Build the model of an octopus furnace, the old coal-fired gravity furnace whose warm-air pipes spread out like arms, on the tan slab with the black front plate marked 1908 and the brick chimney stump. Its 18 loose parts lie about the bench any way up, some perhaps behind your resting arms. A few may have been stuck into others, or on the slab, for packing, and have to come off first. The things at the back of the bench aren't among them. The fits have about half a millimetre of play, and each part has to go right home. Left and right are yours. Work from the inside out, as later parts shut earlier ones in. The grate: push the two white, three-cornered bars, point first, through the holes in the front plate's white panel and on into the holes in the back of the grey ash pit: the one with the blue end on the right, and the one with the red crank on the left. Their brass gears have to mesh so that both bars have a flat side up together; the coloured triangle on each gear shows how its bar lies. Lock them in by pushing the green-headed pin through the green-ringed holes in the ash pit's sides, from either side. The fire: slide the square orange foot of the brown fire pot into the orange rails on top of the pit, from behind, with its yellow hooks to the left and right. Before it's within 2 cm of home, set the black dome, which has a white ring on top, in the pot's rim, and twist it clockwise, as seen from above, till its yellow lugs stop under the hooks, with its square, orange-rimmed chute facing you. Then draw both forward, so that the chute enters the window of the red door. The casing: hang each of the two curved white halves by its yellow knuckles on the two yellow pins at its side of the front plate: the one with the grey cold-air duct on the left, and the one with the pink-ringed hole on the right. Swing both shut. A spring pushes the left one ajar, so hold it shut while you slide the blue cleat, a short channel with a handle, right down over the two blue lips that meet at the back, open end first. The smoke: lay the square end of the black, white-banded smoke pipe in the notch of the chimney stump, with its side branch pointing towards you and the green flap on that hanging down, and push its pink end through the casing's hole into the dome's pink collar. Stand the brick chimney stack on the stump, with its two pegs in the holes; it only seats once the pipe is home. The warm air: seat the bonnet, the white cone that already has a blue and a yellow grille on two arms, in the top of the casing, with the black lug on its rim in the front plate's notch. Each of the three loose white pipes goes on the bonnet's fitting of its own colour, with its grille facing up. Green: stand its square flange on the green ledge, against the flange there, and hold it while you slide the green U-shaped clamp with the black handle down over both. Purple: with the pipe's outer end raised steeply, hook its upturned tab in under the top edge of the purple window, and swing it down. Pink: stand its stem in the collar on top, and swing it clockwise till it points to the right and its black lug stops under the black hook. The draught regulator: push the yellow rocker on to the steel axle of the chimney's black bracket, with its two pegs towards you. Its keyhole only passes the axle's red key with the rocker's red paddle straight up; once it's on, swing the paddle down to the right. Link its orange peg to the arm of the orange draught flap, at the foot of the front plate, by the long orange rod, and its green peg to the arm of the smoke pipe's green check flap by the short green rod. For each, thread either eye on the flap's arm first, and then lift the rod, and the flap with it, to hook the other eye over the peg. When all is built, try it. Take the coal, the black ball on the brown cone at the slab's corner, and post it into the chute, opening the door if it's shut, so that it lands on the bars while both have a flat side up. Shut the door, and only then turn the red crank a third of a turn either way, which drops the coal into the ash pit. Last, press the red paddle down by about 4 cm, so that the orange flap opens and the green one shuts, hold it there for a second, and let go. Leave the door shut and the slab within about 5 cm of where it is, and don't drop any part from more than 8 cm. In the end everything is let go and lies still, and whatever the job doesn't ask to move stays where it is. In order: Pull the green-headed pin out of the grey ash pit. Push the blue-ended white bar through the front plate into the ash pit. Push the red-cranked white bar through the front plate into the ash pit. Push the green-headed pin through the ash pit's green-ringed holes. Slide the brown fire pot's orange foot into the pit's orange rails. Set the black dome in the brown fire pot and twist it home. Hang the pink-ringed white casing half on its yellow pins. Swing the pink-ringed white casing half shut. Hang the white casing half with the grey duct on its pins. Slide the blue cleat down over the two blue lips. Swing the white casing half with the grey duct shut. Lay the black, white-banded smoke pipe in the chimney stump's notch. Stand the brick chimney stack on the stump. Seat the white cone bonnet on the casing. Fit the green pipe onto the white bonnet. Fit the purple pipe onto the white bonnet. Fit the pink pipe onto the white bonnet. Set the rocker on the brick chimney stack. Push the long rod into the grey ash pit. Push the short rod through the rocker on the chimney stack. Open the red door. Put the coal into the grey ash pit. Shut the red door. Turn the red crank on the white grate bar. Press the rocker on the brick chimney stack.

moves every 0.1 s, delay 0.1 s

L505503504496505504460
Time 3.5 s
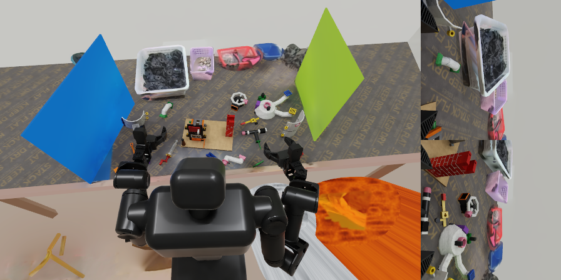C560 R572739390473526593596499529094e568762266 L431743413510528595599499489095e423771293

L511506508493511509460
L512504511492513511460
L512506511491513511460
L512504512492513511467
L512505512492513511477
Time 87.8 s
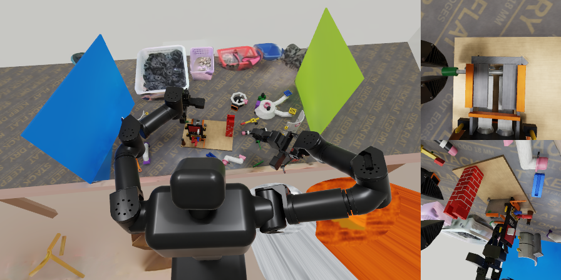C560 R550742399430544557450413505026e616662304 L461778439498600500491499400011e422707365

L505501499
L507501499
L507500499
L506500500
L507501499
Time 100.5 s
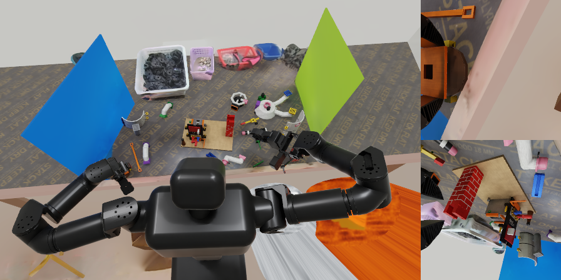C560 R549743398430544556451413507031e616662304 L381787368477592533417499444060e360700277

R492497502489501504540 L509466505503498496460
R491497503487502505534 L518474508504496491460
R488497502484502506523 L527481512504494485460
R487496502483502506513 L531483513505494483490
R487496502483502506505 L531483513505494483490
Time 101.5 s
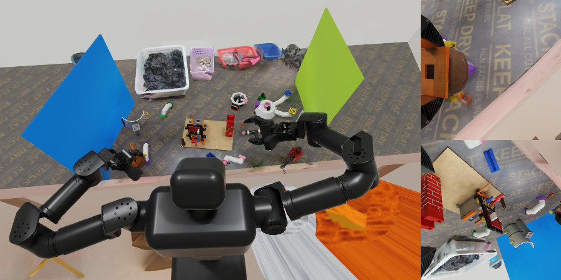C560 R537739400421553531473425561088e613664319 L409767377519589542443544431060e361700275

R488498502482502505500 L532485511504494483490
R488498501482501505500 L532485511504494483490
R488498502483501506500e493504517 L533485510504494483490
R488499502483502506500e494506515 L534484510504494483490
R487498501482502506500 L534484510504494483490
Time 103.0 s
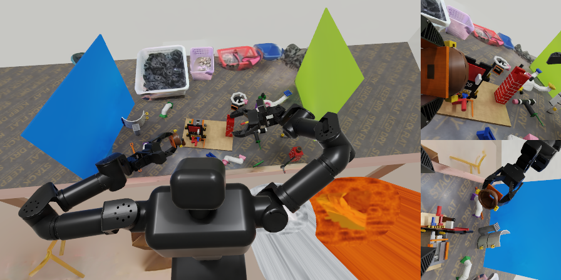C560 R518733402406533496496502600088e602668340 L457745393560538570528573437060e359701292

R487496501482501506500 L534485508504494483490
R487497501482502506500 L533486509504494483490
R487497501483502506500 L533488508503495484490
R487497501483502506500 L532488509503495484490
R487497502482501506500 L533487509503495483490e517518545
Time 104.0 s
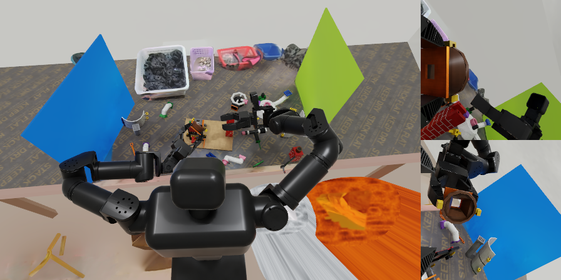C560 R506729404401508489495554584088e597672348 L485732401554498584573550454060e371710330

R495499501493501502500 L513493505502497493490
R493498501491501503500 L507497502501499497490
R491497501488501504500 L501498501
R492498501489501504500 L499498501
R496499501494500502500 L500498501
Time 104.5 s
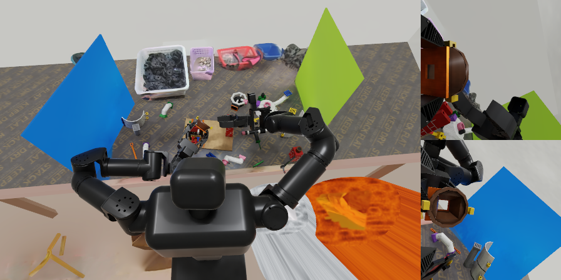C560 R503728404400500491493568573088e595673350 L490730402551493586578545457060e376713336

R496500501495500502500 L499498501
R495498502493501503500 L499498501
R494498500492501503500
R494498501492501503500
R495499500494501502500
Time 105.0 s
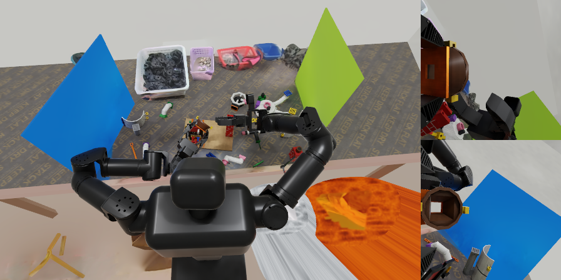C560 R500727405401493493490577563088e593675352 L490730402551492586578545457060e376713336

R498500500497500501500
hold
hold
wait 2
R490499499
R482498498499499500500
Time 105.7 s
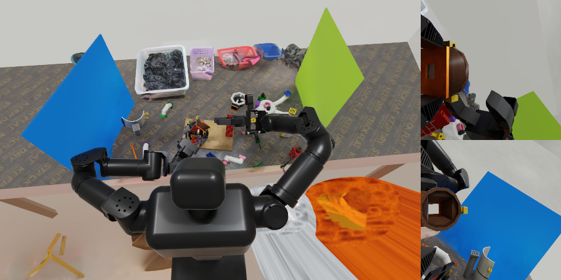C560 R498727405401492493490578561088e592675353 L490730402551492586579545457060e376713336

R481498497
R487499498
R489500498499499501500
R490499498
R492500499
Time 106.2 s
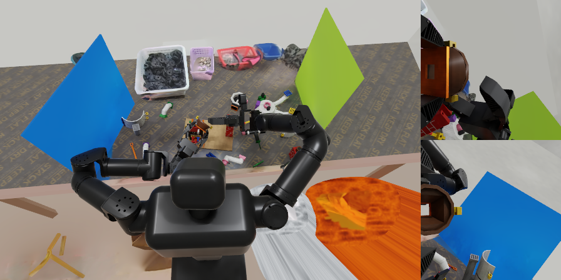C560 R491726404401491491487579560088e589675355 L490730402551492586579545457060e376713336

R494499500
R494500499
R493499499
R493500499
R494500499
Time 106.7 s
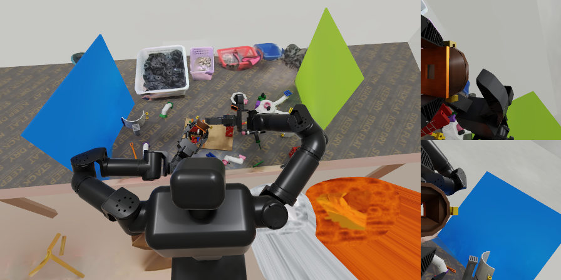C560 R488725404401491491488579560088e588675356 L490730402551492586579545457060e376713336

R497500499
hold
hold
hold
R499500500500500501460
R500500500500500501460
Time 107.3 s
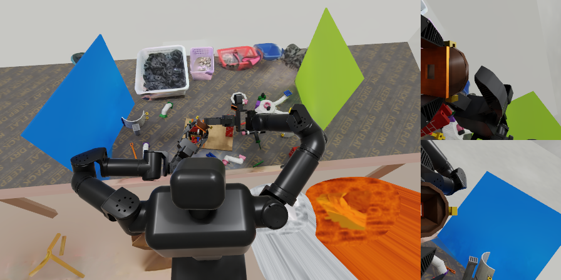C560 R487725404401491491487579560086e587675356 L490730402551492586579545457060e376713336

R500500499500499500460
R500500500500500500460
R500500500500500500460
R500500500500500500460
hold
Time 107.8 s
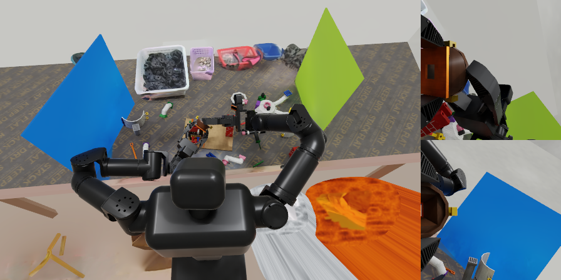C560 R487725404401490491487579560070e587675356 L490730402551492586579545457060e376713336

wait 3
L500500500500500500518
L500500500500500500518
L500500500500500500516
L500500500500500500508
hold
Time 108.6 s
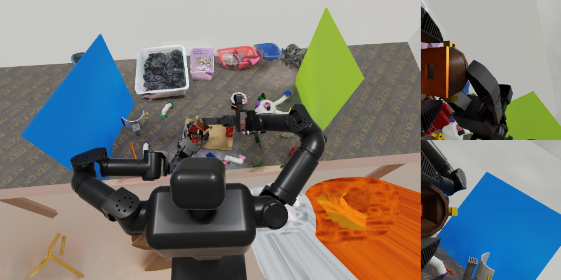C560 R487725404401490491487579560070e587675356 L490730402551492586579545457076e376713336

hold
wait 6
L496501492
L492502485
L490504481
L490504481
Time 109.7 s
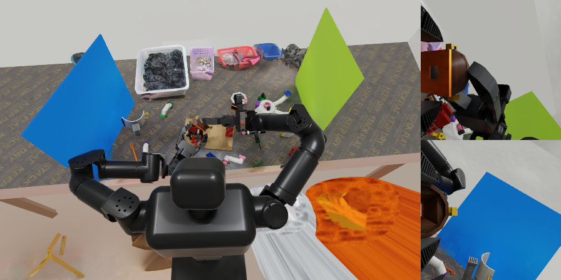C560 R487725404401490491487579560070e587675356 L487730399551491586579545458077e374713333

L490504481
L490504481
R498503508504499497490 L480506489496500499500
R497506517509499493490 L469508497493501499500
R496506522511499492490 L462509502493500500500
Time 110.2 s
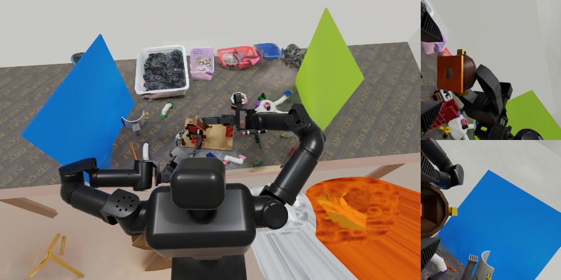C560 R487726406401494490489577562070e585675357 L480731392552494585578543455077e368711323

R498503514506500496490 L477505502496500500500
R497503514506500495490 L478505501496500500500
R496506518509499493490 L470507501494501500500
R496505522511499492490 L460509503493499500500
R498503514507500496490 L475506503496499500500
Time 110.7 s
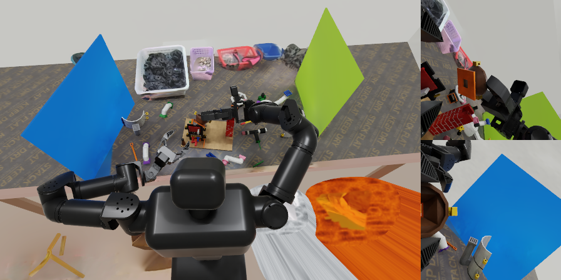C560 R485729416401509488497567574070e578673360 L464735393554503584577538449077e361705302

R498504513507500496490 L476506503496499500500
R497507517509499493490 L470507502494501500500
R496507522511499492490 L460508504493499501500
R497503514507500495490 L475504503496499500500
R498506514506500495490 L476504502497500500500
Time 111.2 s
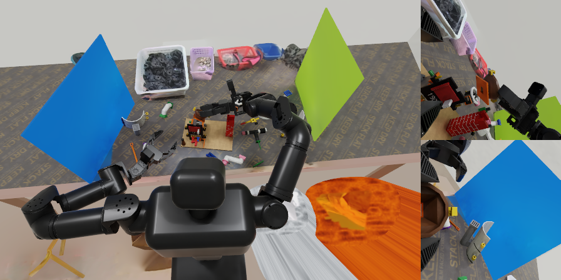C560 R484732423402519489502557582070e573673362 L451738394554511583577533446077e359701289

R497510518509499493490e490507505 L470507502494501500500
R495511522511499493490e488509506 L459508504493499500500e502486478
R497505514506500497490 L475503503497499500500e501489490
R497508513506499496490 L476507502496499501500
R497514518509499493490 L470508501494501500500
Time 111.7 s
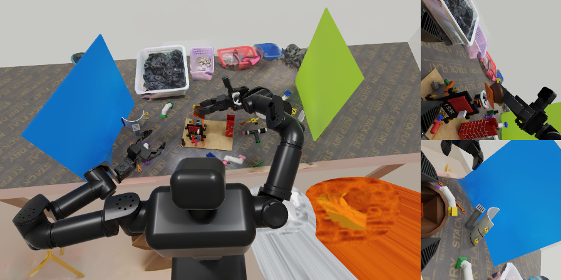C560 R483737431405531492507545589070e567676365 L438740395556518581576528441077e360696280

R495517521511499492490 L460508503493500500500
R498510514507500495490 L475505503496499501500
R498515515507500495490e493514504 L490501502
R497523522511499492490e488522506
R494521520509499494490
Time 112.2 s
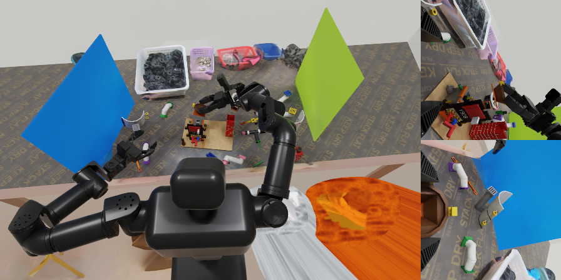C560 R482744439410543496510530595070e561681367 L428742396556523580576525440077e361695276

R494519521510499494490
R495523524512499492490
R496522520510499492490
R497521518509500493490
R498519518509500494490
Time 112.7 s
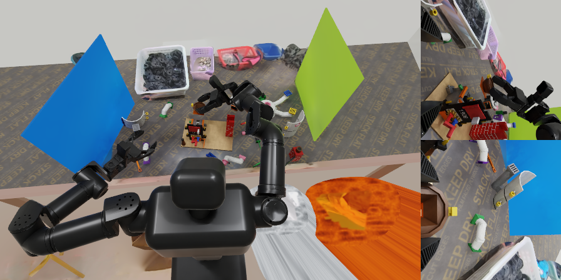C560 R479755449416555502511512599070e552691370 L428742396556523580576525440077e361695276

R497518514507499495490e489524500
R498514511506499495490
R496505508504501499490
R497504500
R499505495
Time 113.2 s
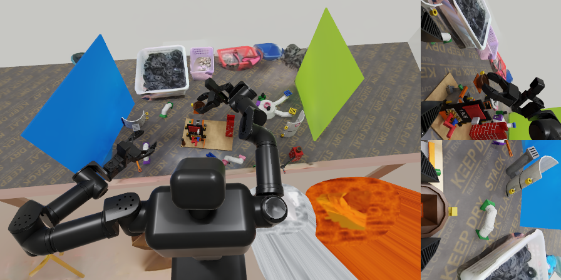C560 R478763454421561508511501599070e547700370 L428742396556523580576525440077e361694276

R500504494
R500503496
R501503496501499499490
R501503496e511499500
R500502496e512500500
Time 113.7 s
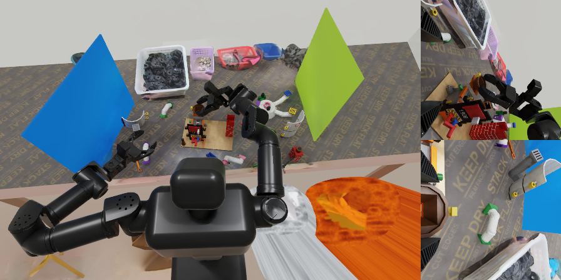C560 R478766452422562508510500600070e549698370 L428742396556523580576525440077e361694276

R497499498
R498500498
hold
hold
hold
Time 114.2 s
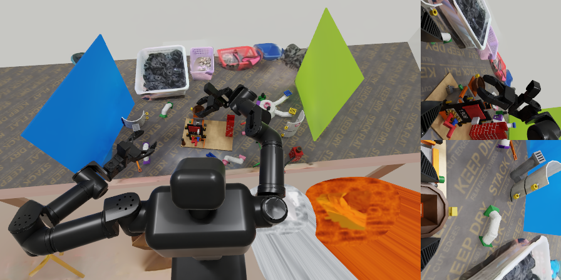C560 R478766451422562508510500599070e552698370 L428742396556523580576525440077e361694276

hold
R500500499
R500501497501501500490
R500501496
R500501496
R499502496
R500503496
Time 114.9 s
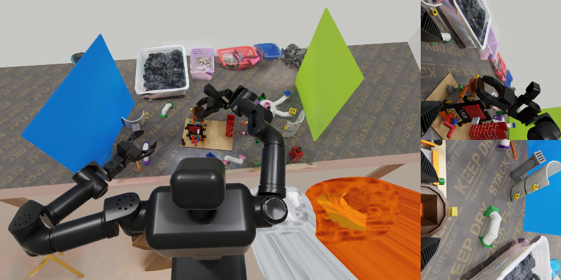C560 R477767449421561509511500599070e554696370 L428742396556523580576525440077e361694276

R500501498e506503500
Re505504500
hold
hold
R501501499
